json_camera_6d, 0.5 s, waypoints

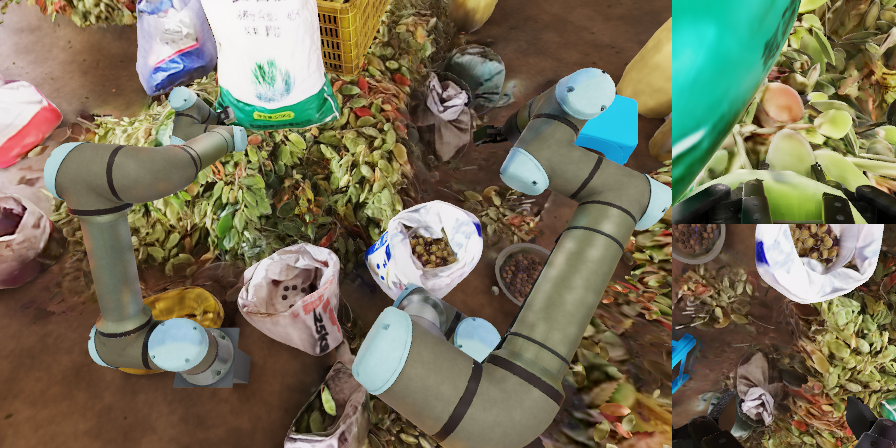R 386 -196 838, 2 0 100, -100 3 2, 88. L -387 -313 1338, 25 20 95, 31 91 -27, 35. Camera 1421, 0 -48 -88
{"right": {"position": [0.386, -0.196, 0.838], "rotation": [0.030, 1.000, -0.002, -0.999, 0.030, 0.019], "gripper": 0.088}, "left": {"position": [-0.387, -0.313, 1.338], "rotation": [0.917, -0.363, -0.162, 0.313, 0.911, -0.270], "gripper": 0.035}}

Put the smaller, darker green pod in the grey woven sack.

{"right": {"position": [0.385, -0.196, 0.838], "rotation": [0.030, 1.000, -0.002, -0.999, 0.030, 0.019], "gripper": 0.088}, "left": {"position": [-0.374, -0.306, 1.274], "rotation": [0.917, -0.363, -0.164, 0.313, 0.911, -0.268], "gripper": 0.034}}
